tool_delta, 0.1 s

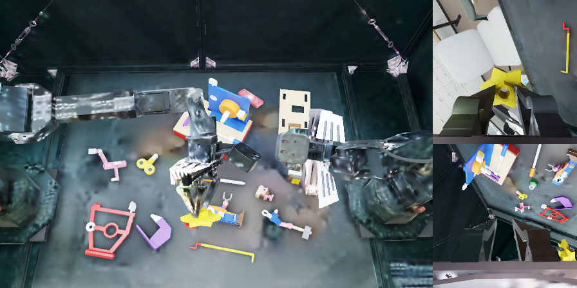R 133 676 335, -61 67 43, -13 44 -89, 23. L -25 708 221, 6 61 -79, 40 71 58, 26. Camera 961, 1 89 45, 100 -1 0

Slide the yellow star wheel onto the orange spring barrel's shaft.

R474531484500488491499 L491488493502498506474
